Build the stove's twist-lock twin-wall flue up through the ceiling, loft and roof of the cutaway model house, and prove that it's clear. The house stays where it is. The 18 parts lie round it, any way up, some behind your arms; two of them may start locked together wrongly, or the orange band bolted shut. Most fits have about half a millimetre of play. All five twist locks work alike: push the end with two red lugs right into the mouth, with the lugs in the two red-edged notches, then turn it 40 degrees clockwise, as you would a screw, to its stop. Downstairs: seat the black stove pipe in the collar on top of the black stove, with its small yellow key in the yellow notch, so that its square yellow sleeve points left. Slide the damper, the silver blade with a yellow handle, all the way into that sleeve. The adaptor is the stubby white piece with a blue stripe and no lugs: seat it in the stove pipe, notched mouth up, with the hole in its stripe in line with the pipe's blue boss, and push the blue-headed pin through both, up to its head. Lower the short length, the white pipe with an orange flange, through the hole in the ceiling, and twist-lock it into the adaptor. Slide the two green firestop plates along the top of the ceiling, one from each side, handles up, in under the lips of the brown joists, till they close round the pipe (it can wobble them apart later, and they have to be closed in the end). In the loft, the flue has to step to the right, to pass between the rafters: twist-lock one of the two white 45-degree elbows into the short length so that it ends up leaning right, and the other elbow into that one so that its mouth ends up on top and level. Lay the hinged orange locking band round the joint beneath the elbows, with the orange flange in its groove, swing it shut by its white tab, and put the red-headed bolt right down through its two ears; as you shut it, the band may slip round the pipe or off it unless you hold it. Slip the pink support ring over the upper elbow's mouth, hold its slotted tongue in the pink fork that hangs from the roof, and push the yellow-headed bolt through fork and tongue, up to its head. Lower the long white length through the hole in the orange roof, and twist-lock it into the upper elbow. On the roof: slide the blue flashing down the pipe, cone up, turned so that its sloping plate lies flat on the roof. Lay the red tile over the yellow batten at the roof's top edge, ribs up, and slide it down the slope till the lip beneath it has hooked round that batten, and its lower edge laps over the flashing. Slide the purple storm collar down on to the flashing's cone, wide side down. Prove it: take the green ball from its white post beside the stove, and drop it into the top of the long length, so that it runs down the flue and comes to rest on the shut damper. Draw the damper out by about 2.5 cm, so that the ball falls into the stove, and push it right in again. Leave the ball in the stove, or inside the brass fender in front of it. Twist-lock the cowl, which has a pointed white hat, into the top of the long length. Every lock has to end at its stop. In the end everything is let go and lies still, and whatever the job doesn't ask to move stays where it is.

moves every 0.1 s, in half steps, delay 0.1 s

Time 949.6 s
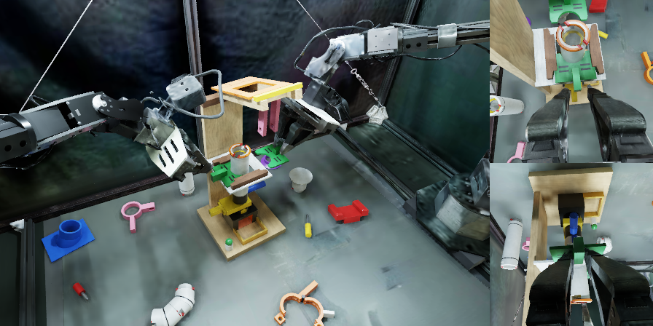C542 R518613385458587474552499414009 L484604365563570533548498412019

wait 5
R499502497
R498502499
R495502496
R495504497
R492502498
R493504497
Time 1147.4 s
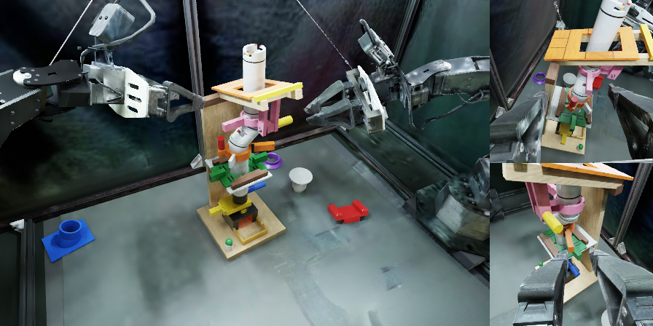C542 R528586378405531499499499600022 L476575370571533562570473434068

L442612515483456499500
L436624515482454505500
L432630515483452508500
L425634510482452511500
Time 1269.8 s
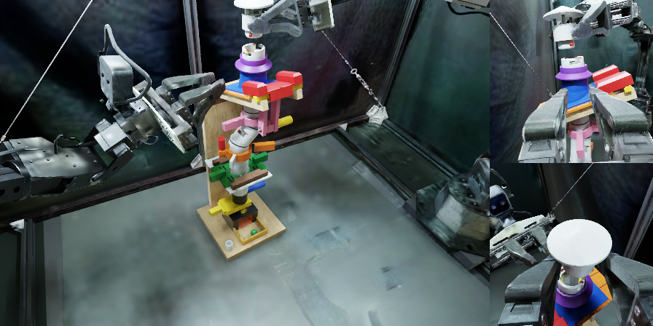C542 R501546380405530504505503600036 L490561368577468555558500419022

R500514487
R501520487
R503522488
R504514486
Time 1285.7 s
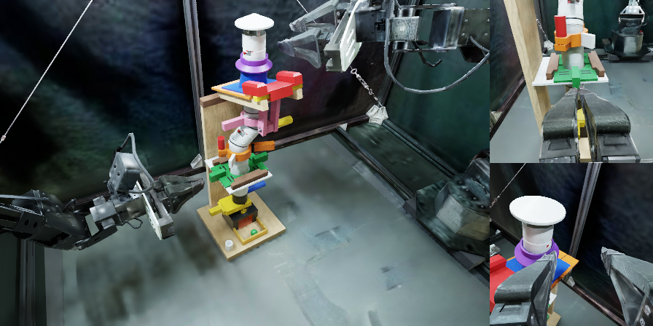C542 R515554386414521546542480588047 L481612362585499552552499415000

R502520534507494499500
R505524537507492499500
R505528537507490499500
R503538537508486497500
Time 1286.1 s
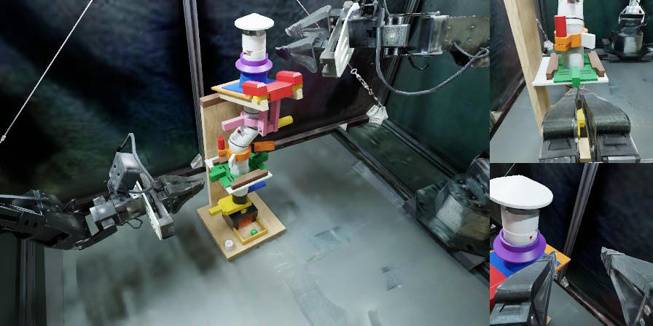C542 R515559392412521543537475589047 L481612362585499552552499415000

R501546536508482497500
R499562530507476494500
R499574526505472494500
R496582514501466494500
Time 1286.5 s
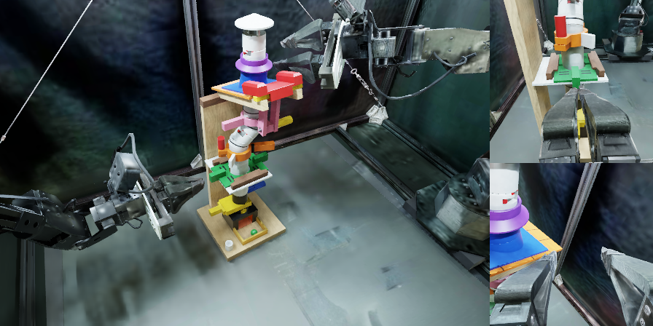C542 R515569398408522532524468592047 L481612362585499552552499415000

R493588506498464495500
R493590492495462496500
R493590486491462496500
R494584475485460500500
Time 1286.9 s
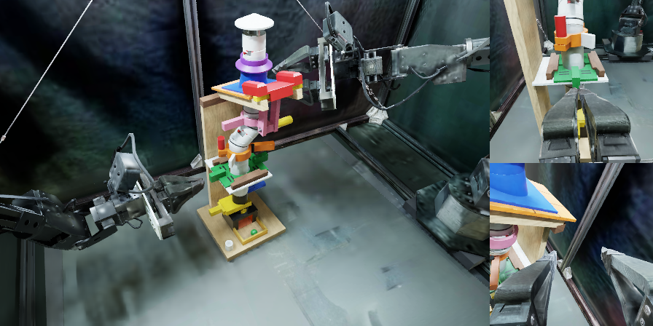C542 R513585398404526510501468595047 L481612362585499552552499415000

R496584470482458501500
R500570467480462504500
R500560467480466506500
R502550468479468508500
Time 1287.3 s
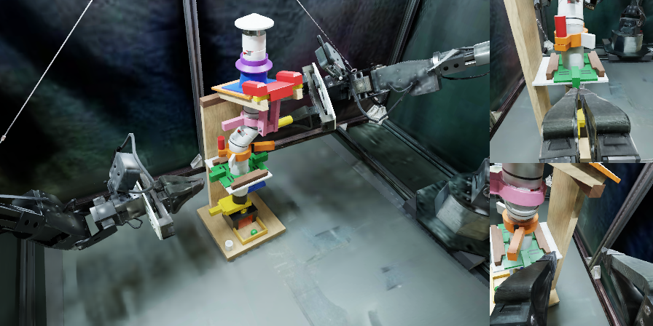C542 R513599393405525484478476595047 L481612362585499552552499415000

R504544467476470509500
R507534470476474509500
R506532472478478510500
R506526477480480511500
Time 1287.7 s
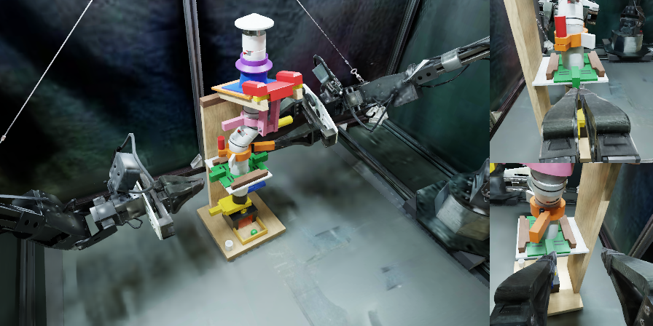C542 R513607387408518465462487592047 L481612362585499552552499415000

R508522477480482511500
R508518482478484510500
R509516484480486511500
R508514486480486511500
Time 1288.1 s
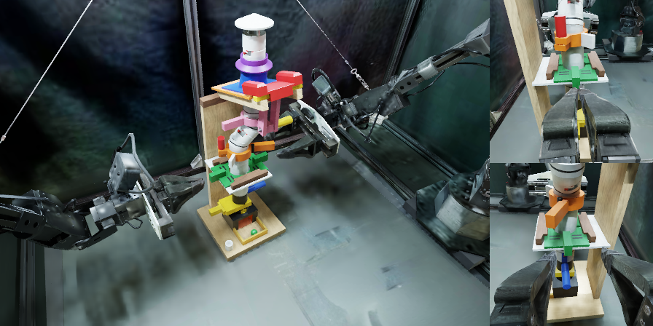C542 R515612383412509453452495588047 L481612362585499552552499415000

R508510488482488511500
R505500494487494509500
R500492500495498506500
R496490505
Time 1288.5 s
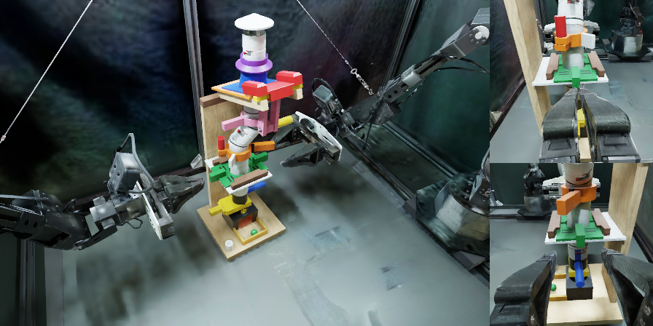C542 R516614381415502447447501585047 L481612362585499552552499415000

R496490505
R497490505
R496488505
R496490505
R498490504
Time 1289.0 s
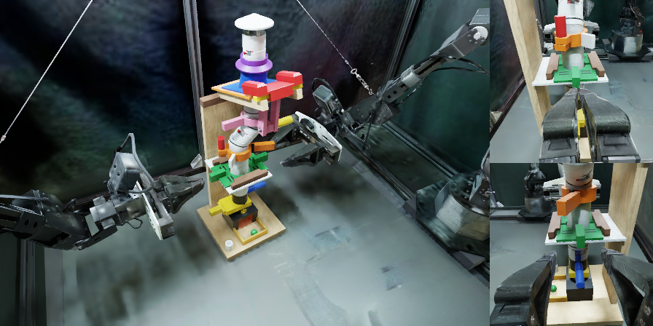C542 R516614381415501447447501585047 L481612362585499552552499415000

R499494502
R499494502
R500496500
R500496500
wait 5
R501498498500500500460
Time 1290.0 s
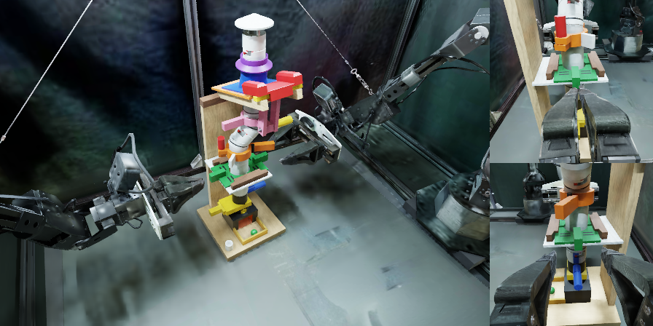C542 R516613382415500447447500585047 L481612362585499552552499415000

R498500499500500500460
R499502497500500500466
R500502500498500499486
hold
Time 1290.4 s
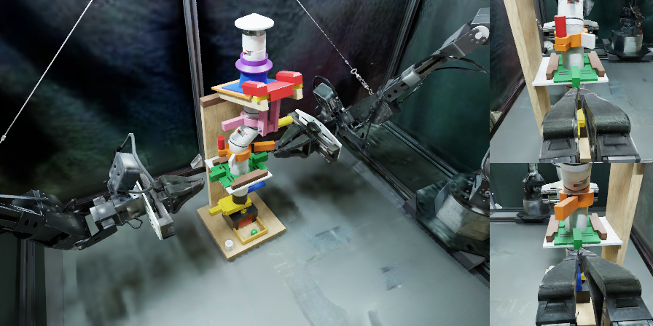C542 R515613382415500448448500585000 L481612362585499552552499415000

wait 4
R495502496 L506500501
R491502491 L512500503
R487502490 L515498507
R483502488 L517498510
R483502485 L517502512502502501500
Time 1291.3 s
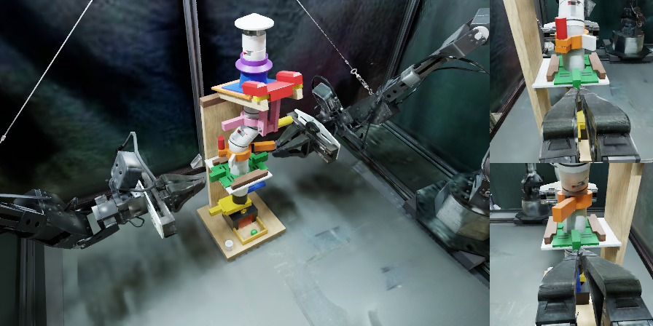C542 R514613382414500448448500586000 L482611363585499553553500415000

R482502487 L517502512
R487500490 L512502508
R493502492 L509502504
R494502493 L505502503
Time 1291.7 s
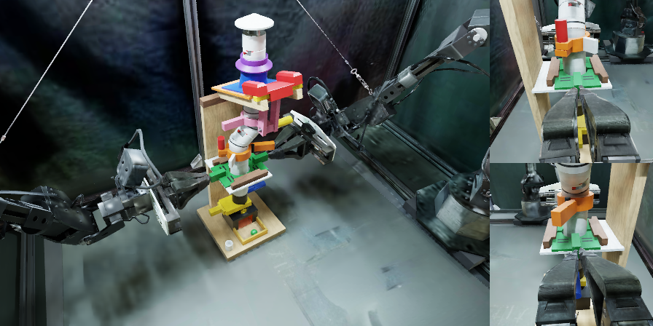C542 R512613381414500448448500586000 L484611365585498552552500415000

R496502494 L505504503
R496502494 L506504501
R496502494 L506502501
R498500495 L504500500
R498500495
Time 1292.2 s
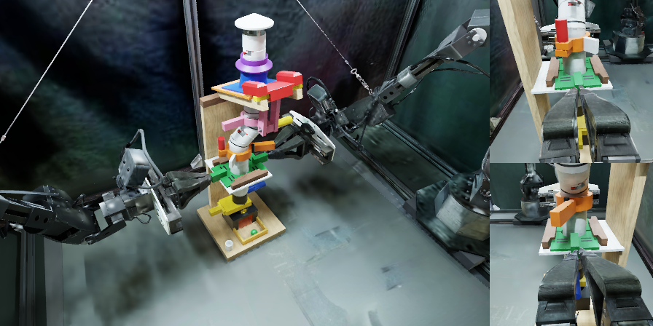C542 R512613381414500448448500586000 L484612365585498552552500415000

R500500496
R500502496
R500500496
R500498496
R500500496
hold
hold
R500500496
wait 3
R508500506 L491500496
R517500515502502501500 L479500493500498500500
R530500525 L465502484
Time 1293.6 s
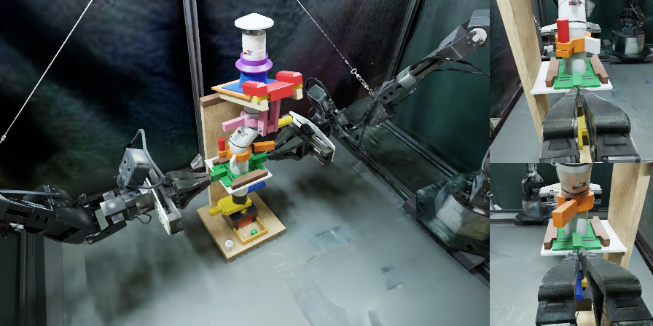C542 R512613380415500447447500585000 L484612364586499551551500414000

R541502536 L455498479
R540500538 L456496480
R536498536500506500500 L462496482
R532498530 L470496484
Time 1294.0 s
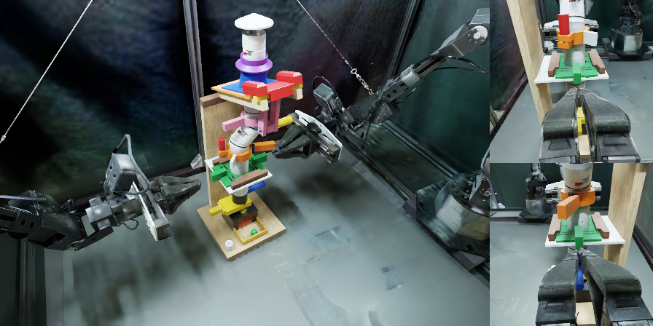C542 R517613382416500446446500584000 L479612361585499552552500415000

R530496529 L472496485
R528498526500506500500 L475496486
R525498527500506500500 L477498487
R524500524 L477498487
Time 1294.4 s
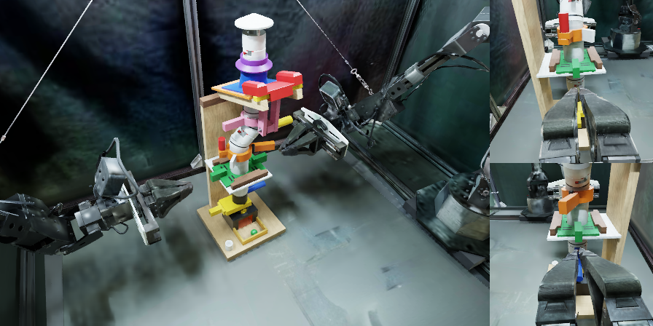C542 R520613384416501446446500584000 L476612359586499552552501414000

R524500524500506500500 L476496489
R520498523500506500500 L480496491
R515498520500506500500 L485498493
R512500517500506500500 L489498495
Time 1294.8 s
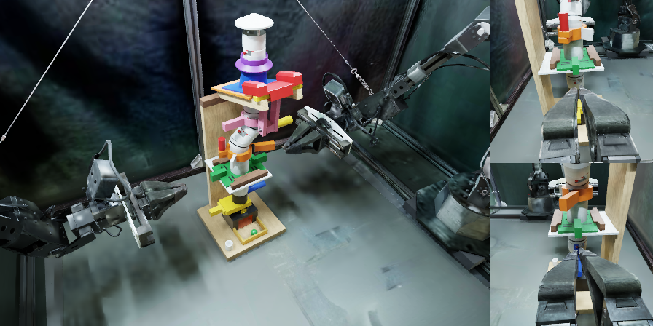C542 R522613385416501446446500584000 L474612358586499552552501414000

R512500517500506500500 L490500498
R510500516500506500500 L492498498
R510500518500506500500 L492498498
R508500512 L494500499
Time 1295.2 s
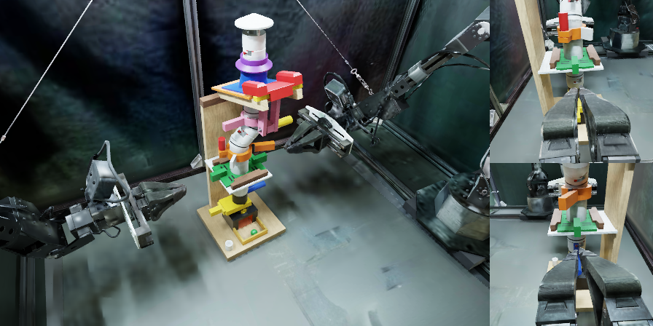C542 R523613387415501447447500585000 L473612358585499552552501415000

R506500507 L494498499
R503498503
hold
hold
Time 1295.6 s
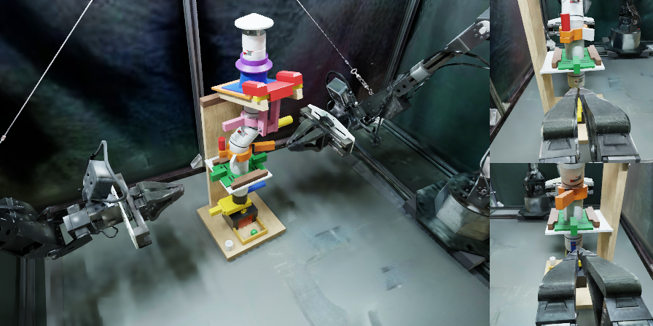C542 R523613387415500448448500585000 L472612358585498553553501415000

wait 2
R500502500500500500530 L500500500500500500530
R500502500500500500530 L500500500497500501530
R500502500500500500521 L500500500499500502522
L500502500500500500505
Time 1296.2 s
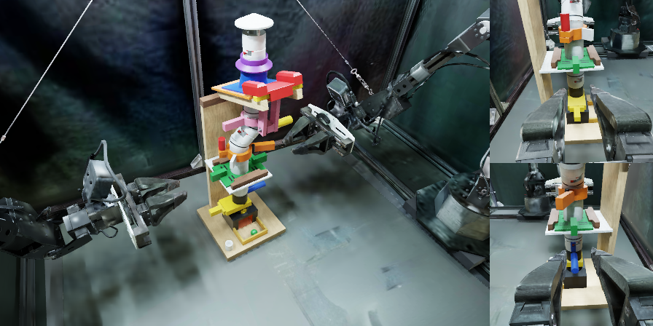C542 R523613387415500448448499585028 L472612358585499552552500415029

hold
hold
L501504503
L499504502
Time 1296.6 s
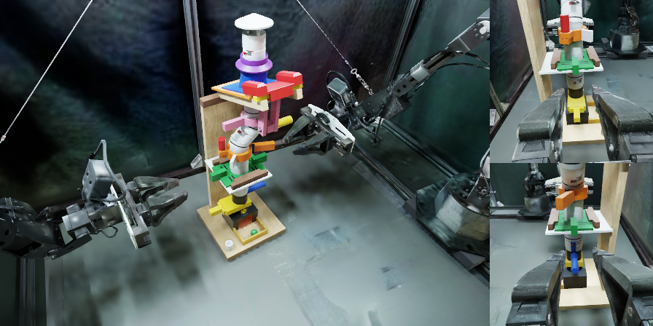C542 R524613387415500448448499585029 L472611358585498552552500415029

L501504503
hold
hold
hold
hold
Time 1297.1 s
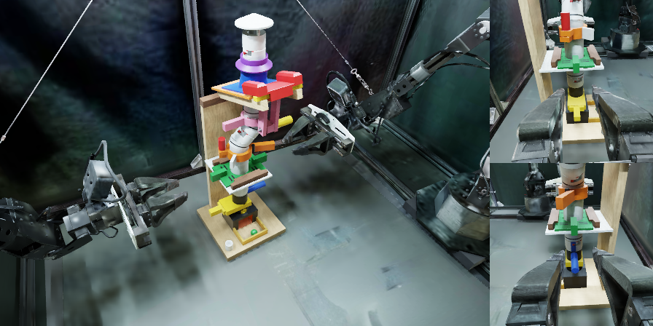C542 R523613387415500448448499585029 L472612358585499552552500415029

hold
hold
hold
hold
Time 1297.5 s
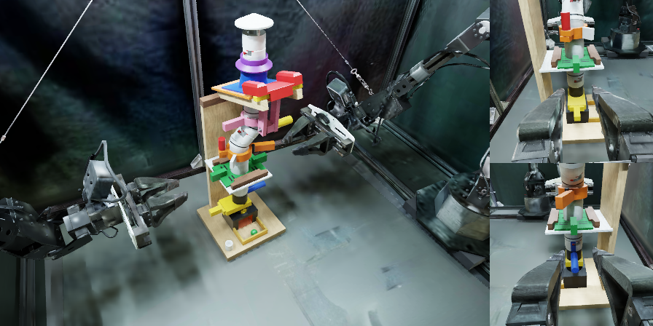C542 R523613387415500448448500585029 L472612358585499552552500415029

hold
hold
hold
hold
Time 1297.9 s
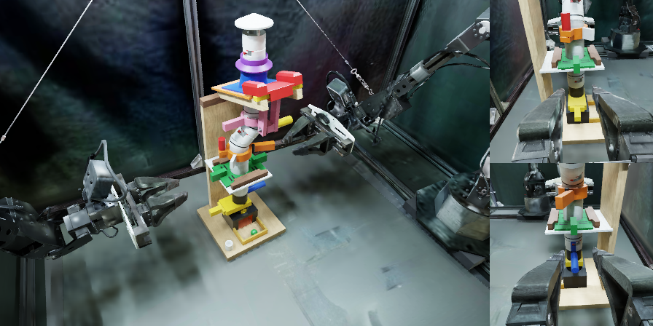C542 R523613387415500448448500585029 L472612358585499552552500415029

hold
hold
hold
hold
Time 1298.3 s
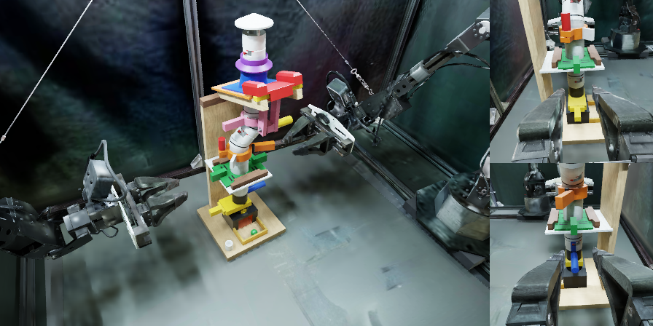C542 R523613387415500448448500585029 L472612358585499552552500415029

done
